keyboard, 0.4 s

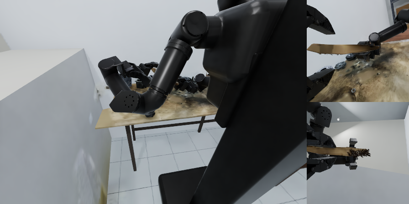R 113 320 749, -80 -43 -42, -47 88 -1, 24. L 27 279 765, 66 34 67, -46 89 0, 92. Camera 555, 0 55 83, 100 0 0

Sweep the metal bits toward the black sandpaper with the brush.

R> w1 x24 L> x41
